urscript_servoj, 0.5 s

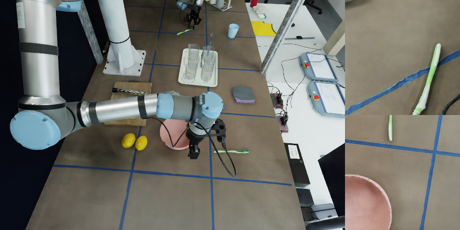R joints 85 -90 102 -105 136 -6, 456 -745 219, -13 3 -99, 12 -99 -5, 88. L joints -54 -103 -72 -145 -148 58, 466 453 28, -21 -37 -91, -87 49 0, 42. Camera 403 -1121 985, -3 57 -82, 100 7 1
servoj([1.4905, -1.5707, 1.7718, -1.8370, 2.3712, -0.1016]) # right
rq_move(0) # right
servoj([-0.9379, -1.8047, -1.2547, -2.5235, -2.5875, 1.0169]) # left
rq_move(133) # left

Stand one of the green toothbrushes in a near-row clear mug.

servoj([-0.9297, -1.8115, -1.2349, -2.5450, -2.5812, 1.0069]) # left
rq_move(174) # left
